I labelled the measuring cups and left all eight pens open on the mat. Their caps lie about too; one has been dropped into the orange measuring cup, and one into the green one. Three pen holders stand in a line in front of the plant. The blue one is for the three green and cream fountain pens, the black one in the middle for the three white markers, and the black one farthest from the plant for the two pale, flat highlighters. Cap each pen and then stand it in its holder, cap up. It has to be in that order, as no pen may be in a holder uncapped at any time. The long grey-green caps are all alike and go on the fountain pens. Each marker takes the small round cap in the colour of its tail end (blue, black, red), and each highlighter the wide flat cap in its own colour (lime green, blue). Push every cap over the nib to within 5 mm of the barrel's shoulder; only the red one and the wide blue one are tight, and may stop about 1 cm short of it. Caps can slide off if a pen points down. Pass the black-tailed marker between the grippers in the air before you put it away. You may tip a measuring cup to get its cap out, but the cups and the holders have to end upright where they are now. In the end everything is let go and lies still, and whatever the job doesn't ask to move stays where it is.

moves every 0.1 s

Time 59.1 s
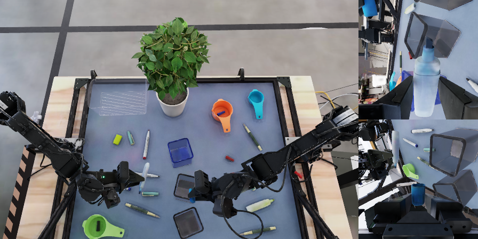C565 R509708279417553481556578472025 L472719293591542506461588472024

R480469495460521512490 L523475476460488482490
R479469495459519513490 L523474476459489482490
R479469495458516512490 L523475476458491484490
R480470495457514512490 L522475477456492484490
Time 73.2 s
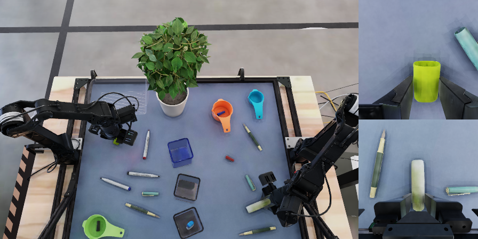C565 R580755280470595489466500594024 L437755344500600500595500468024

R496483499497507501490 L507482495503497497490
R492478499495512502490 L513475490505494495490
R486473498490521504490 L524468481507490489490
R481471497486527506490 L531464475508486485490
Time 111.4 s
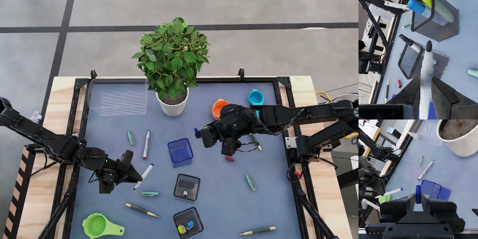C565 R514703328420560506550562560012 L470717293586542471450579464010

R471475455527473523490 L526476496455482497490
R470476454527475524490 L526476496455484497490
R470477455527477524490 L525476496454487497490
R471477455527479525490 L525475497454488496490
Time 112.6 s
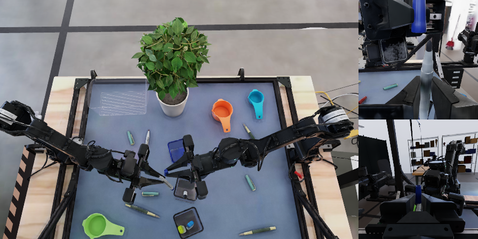C565 R491685293403500475476507597012 L489700291597500476476493403010

hold
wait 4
R499498499 L500500500500500502490
R499497499 L500500500501500504490
R497497500 L500501500502500509490
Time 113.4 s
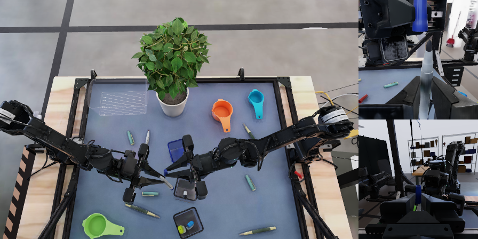C565 R490684293403500475475507597012 L489700291597504476476493403010

R495496499 L501501499503501513490
R493495499 L501501499504501515490
R493495498 L500502500504501516490
R495499499 L499501500503501513490
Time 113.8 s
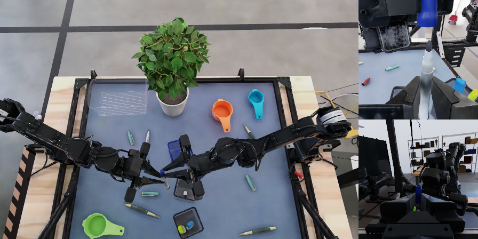C565 R488683292403500475476507597012 L490700291594522476477493403010

R497502499 L499502500501501509490
R498507499 L500500500500500504490
R499510498
R499515499
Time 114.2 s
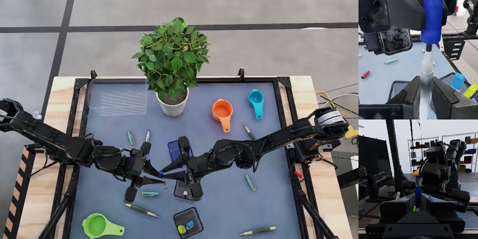C565 R487685292403500475476507597012 L490700291592530475477492403010

R500518499
R500520499
R500524499
R499525498 L500497500
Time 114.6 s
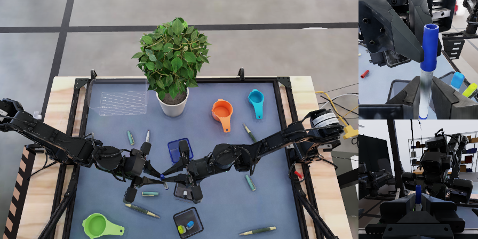C565 R487692291403500475475507597012 L490701291592530475476492403010

R499517500501500499490
R499514501
R499513500
R499510500 L500498500
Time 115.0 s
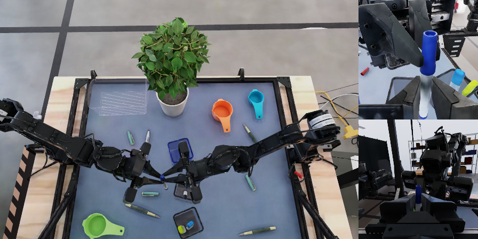C565 R487694291403498475475506597012 L489702291591532475476492403010

R499509500 L501498500
R500508501 L501498500
R500507500 L500498500
R500508501 L500498500
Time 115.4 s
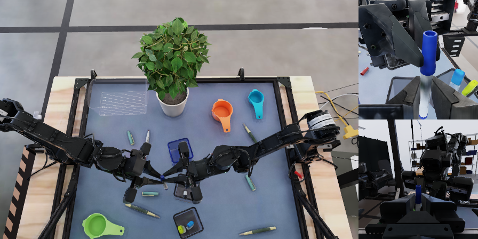C565 R487694291403498475475506597012 L489702291591532475476492403010

R500507501
R499507501
R499508501
R500507500
R499507501
R499507500
R499508501
R499508501
R500507501
R500505501
R500504501
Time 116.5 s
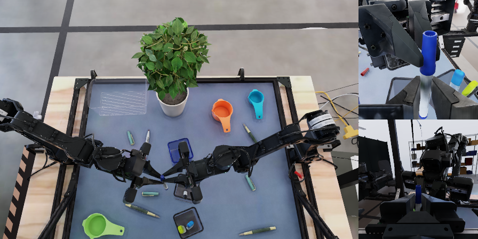C565 R487694291403498475475506597012 L489702290592532475477493403010

R500500501
R500498501
R501496501499500499524
R502496502499500499524
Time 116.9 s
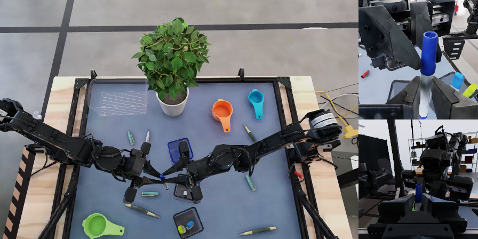C565 R487693291403500475475506597015 L490700291592530475477492403010

R511498503500500498519 L505498500502502502490
R519497506500501497500 L510499499503503504490
R534501509499502491500 L520491498505505505490
R544504512499502485500 L528487497506507506490
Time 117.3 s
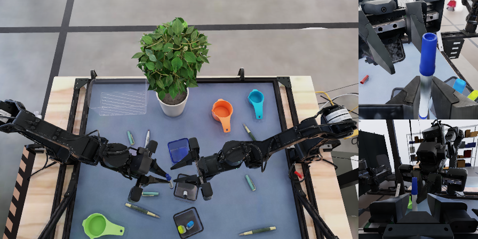C565 R495692293403506476477508597034 L494697290591533474474494404010

R553511516499504477500 L538487497507509507490
R556515519498505471500 L543492495508510509490
R555527521497507467500 L544503495507511508490
R553535522497508466500 L541513496505510508490
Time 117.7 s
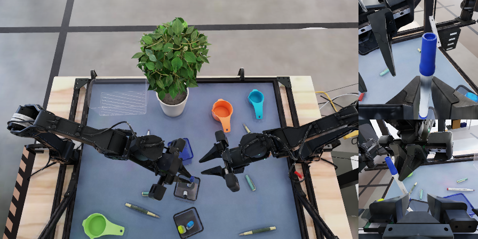C565 R520700302413546483491519598034 L513694289581546464460500408010

R549544522498509466500 L530527497503508506490
R547549524498511466500 L521534499502506505490
R546552523498512466500 L508544500501504503490
R546551523498512466500 L499548503
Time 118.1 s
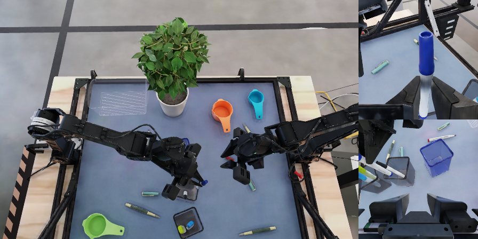C565 R539719311442581493516520597034 L520708289576551460454499411010

R546552522498512466500 L494549503
R546552522499513466500 L493547504
R543547521500513468500 L492545504
R540542520500512471500 L490549504502500505490
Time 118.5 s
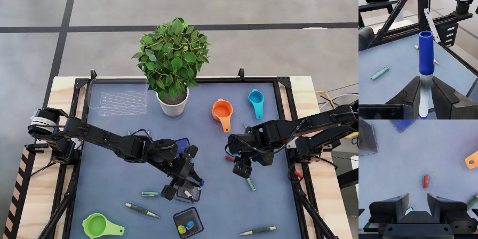C565 R557738320482598499539508592034 L519713289581541458453503412010

R531532515500509479500 L491541504502500506490
R523524510500507485500 L491538503502500507490
R512513505500504492500 L499507500500500500516
R505505502500501496500 L499504500500500500516
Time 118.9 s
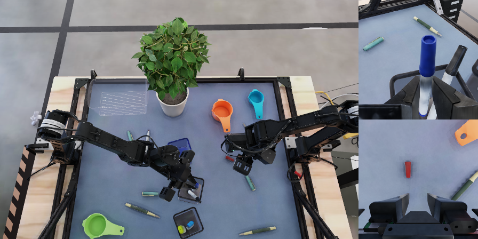C565 R565746323500600499548500588034 L516729290577550460454500411017

L498506500500500502513
L499505500
L499504500
L498503500
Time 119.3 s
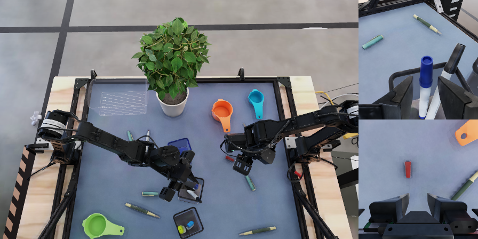C565 R565746323501600499548500588034 L516729290576551460454500411024

L498503499
L499503500
hold
hold
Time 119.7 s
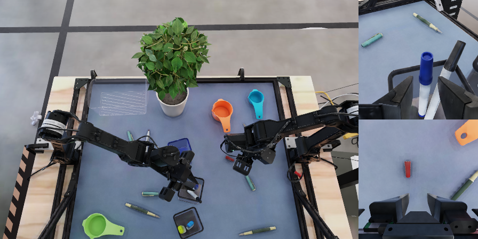C565 R565746323501600499548500588034 L516730290576552460453500411024

hold
hold
L498496501
L495492502
L489485505
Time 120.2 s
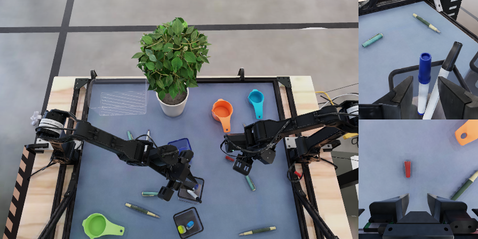C565 R565746323501600499548500588034 L514728291576552460454499411024

L485479509499499501500
L479481516496493507500
L474486520494489513500
L469499526490481521500
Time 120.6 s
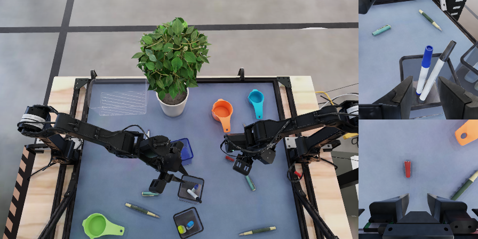C565 R565746323501600499548500588034 L506722297573559465464489407024

L467508529488475525500
L466516532486469528500
L466520534486466530500
L465521534487464529505
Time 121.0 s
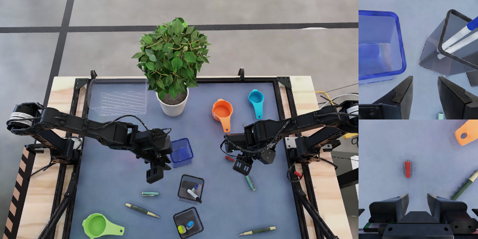C565 R565746323501600499548500588034 L492728311557580482515468407025

L464521533488463528505
L466521534490462526500
L467520535492462526500
L470519537494461525500
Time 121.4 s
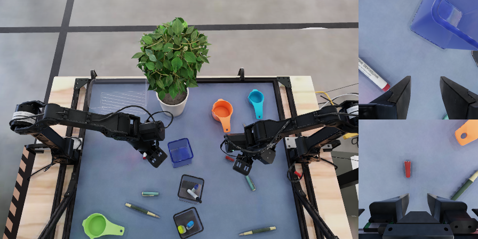C565 R565746323501600499548500588034 L477736325530595495571474434028

L474518540495460525500
L481515540497464522500
L486513539499467521500
L491510531500475516500
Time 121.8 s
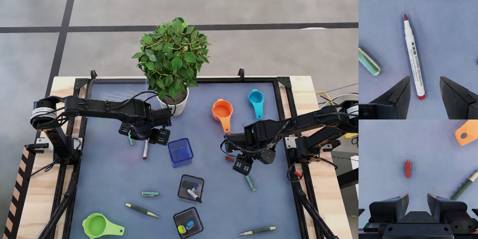C565 R565746323501600499548500588034 L470742340501600500597499477028

L495507524501481511500
L498504513501490506500
L499501506500495503500
hold
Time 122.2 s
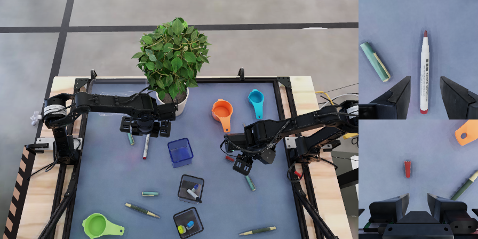C565 R565746323501600499548500588034 L468744345493600500599507490028

hold
hold
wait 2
R497502499 L500504500
R493503499 L500508500
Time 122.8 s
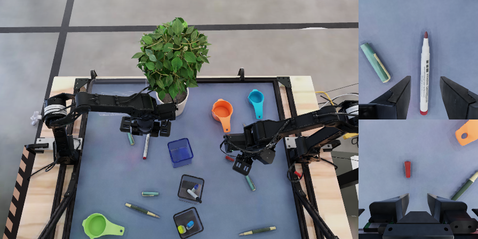C565 R565747323501600499548500588034 L468744345493600500599507491028

R485506499 L499515500
R479508499 L499519500
R476513499 L499522500
R477515499 L499523500
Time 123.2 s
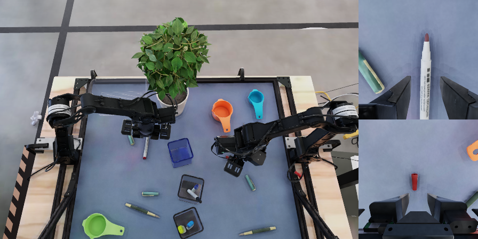C565 R558750323501600499547500588034 L468751345493600500599507491028

R482515499 L499517500
R488514500 L499511500
R495511500 L499505500500500500471
R498507500 L499503500500500500471
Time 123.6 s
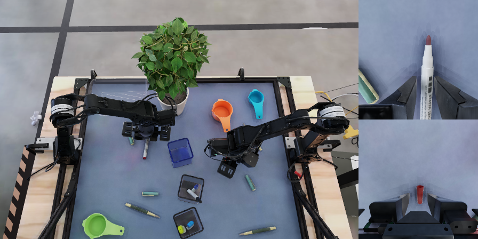C565 R553756323501600499547500588034 L468756345493600500599507491018

R500504500500501500466 L500501500500500500483
R500502500500501500466 L500501500500500500490
R500500500500500500479 L500501500500500500490
R501500501500500500490 L499500500500500500490
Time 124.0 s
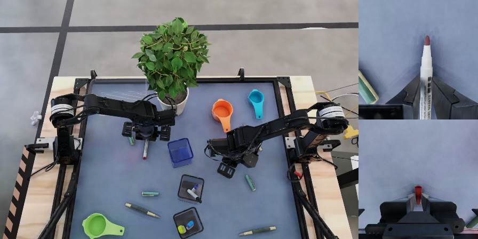C565 R553757323501600499548500588011 L468756345493600500599507491010

R500500500500500500490
R500500500500500500490
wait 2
R500496500 L500495500
R500491500500501500490 L501491499
R494481497500506504490 L505482495502505495490
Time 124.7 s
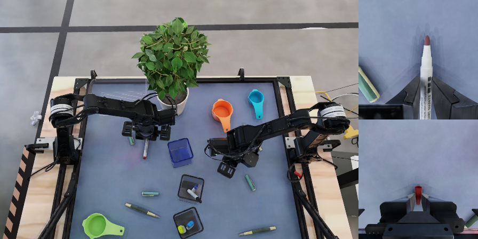C565 R553754323500600499549500587011 L468754345494600500599506490010

R490475495499511508490 L506475490503510491490
R482468491497520514490 L509469481506519484490
R476464488495526517490 L512465476508525478490
R470462485490532521490 L514465468511531474490
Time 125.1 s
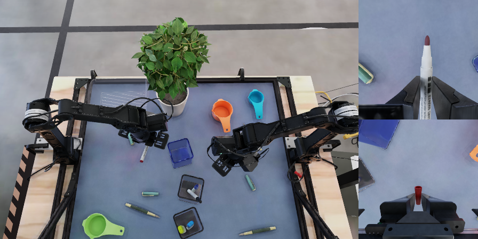C565 R545742319481598497571516569011 L472742337518598507591486462010

R466463484487535523490 L515466465513533471490
R465463483482535524490 L515466463515533470490
R465462482480534524490 L515465463515532469490
R466463483476532522490 L515465463516530469490
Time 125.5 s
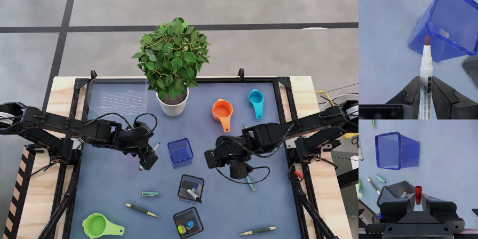C565 R530727312448585493582553522011 L478728322560580506553466422010

R466463482472530522490 L514464463516528468490
R467462484469527521490 L514463463517526467490
R467462482467525521490 L513463463517524467490
R467462483463523519490 L513463463517521466490
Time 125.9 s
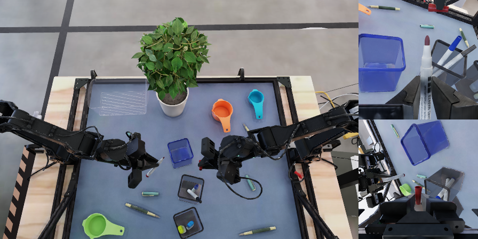C565 R516712305422561487561571465011 L484714306589545493506473404010

R467462483461520519490 L512463463516519465490
R467463484459516518490 L510467467513514468490
R468463483458513518490 L508471471511511472490
R469462483457509516490 L506479479508507480490
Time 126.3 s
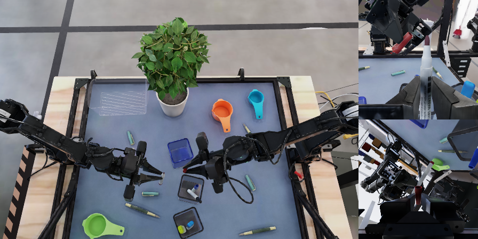C565 R503698298406529481531549419011 L489702294598508480480494402010

R469463483456506516490 L504485486505505486490
R474468486462502513490 L502493493502502493490
R479473488468500511490 L501497498
R486482492479499507490
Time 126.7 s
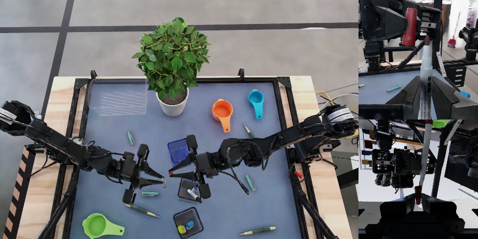C565 R492686293403502477523508403011 L489700291597500476476499403010

R491489496487499504490
R496495498495499502490
R499499499
hold
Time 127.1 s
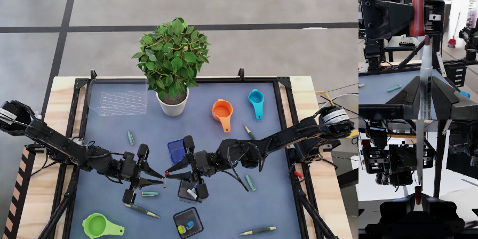C565 R491684292403498477523501403011 L489700291597500476476499403010

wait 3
R499499500
R499498499
R496495499
R495494498
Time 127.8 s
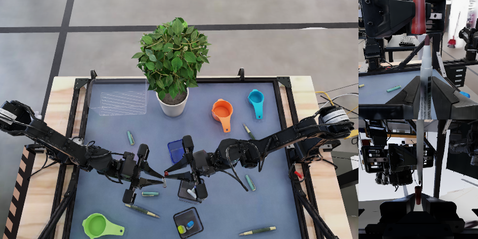C565 R490684291403498477523501403011 L489699291597500476476499403010

R494493498
R494493498500501499490
R495496498
R496500498
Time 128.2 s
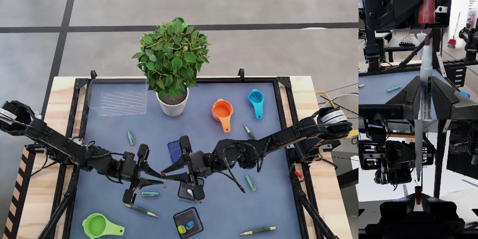C565 R488682290403499477523501403011 L489699291597500476476499403010

R498506499
R499509499
R499515501
R500517501
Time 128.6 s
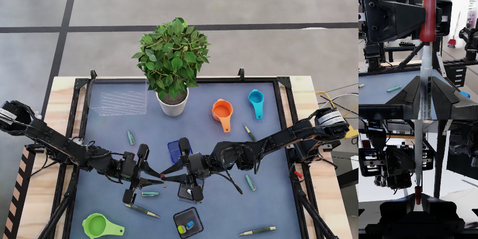C565 R487686290403498477523501403011 L489699291597500476476499403010

R500518500
R500518500
R500519500501500500490
R500519500
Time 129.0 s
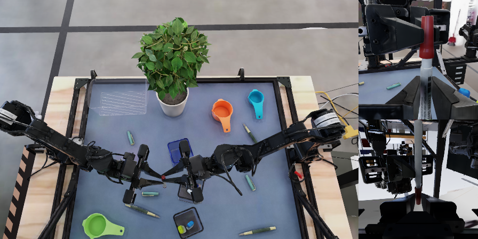C565 R488690290403496477523501403011 L489701291597502476476499403010

R499520499502500499490
R499519500503500498490 L500497500
R500517500502500497490 L500497500
R500517501501500497490 L501496500
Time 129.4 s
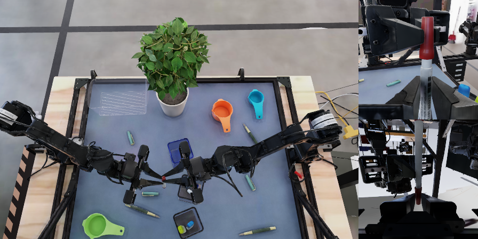C565 R488692290403494477523503403011 L489703290597504476476500403010

R500514501501500497490 L501496500
R499513501501501497490 L501496500
R499513501501501496490 L500497501
R499513500501500496490 L500497500
